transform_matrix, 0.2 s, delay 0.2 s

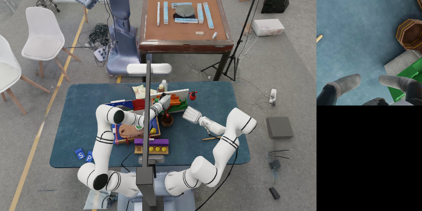R 398 -244 211, 25 -3 -97, 53 84 11, 26, tips 2 97 122, -13 120 150, -15 79 83, -30 81 74, -49 81 77. L 512 -38 269, 52 46 -72, 42 -87 -25, 31, tips 4 92 123, 27 120 145, 27 71 84, 38 80 72, 51 86 60. Camera -151 -24 1290, 52 -2 -85, -4 -100 0
right matrix: -0.809 0.531 0.253 0.398 0.541 0.840 -0.035 -0.244 -0.231 0.109 -0.967 0.211; gripper: 0.026; thumb: 0.002 0.097 0.122; index: -0.013 0.120 0.150; middle: -0.015 0.079 0.083; ring: -0.030 0.081 0.074; little: -0.049 0.081 0.077
left matrix: 0.748 0.416 0.517 0.512 0.169 -0.873 0.458 -0.038 0.642 -0.255 -0.723 0.269; gripper: 0.031; thumb: 0.004 0.092 0.123; index: 0.027 0.120 0.145; middle: 0.027 0.071 0.084; ring: 0.038 0.080 0.072; little: 0.051 0.086 0.060

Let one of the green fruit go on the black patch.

left matrix: 0.746 0.418 0.518 0.517 0.168 -0.871 0.461 -0.037 0.644 -0.257 -0.721 0.257; gripper: 0.000
